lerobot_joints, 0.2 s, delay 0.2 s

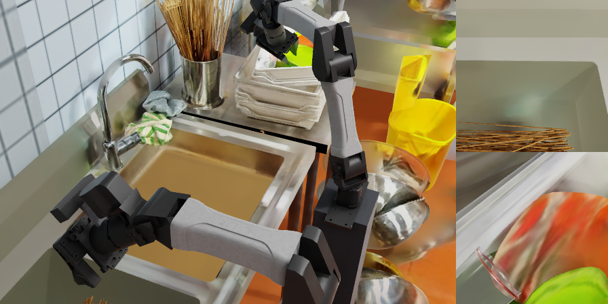R joints -37 114 112 -60 27 -25, 296 -647 458, 7 -62 -79, -35 -75 56, 34. L joints 1 71 73 -41 0 0, 338 311 497, 76 1 -65, 2 -100 0, 72. Camera -166 816 1287, 33 -71 -62, -91 -42 0
{"right_j1.pos": -37.2, "right_j2.pos": 113.9, "right_j3.pos": 112.2, "right_j4.pos": -59.7, "right_j5.pos": 26.7, "right_j6.pos": -24.9, "right_grip.pos": 46, "left_j1.pos": 1.1, "left_j2.pos": 71.4, "left_j3.pos": 72.5, "left_j4.pos": -41.3, "left_j5.pos": 0.2, "left_j6.pos": -0.1, "left_grip.pos": 98}

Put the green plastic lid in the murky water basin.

{"right_j1.pos": -37.4, "right_j2.pos": 113.7, "right_j3.pos": 111.9, "right_j4.pos": -59.0, "right_j5.pos": 25.7, "right_j6.pos": -25.3, "right_grip.pos": 46, "left_j1.pos": 1.1, "left_j2.pos": 71.4, "left_j3.pos": 72.5, "left_j4.pos": -41.3, "left_j5.pos": 0.2, "left_j6.pos": -0.1, "left_grip.pos": 99}
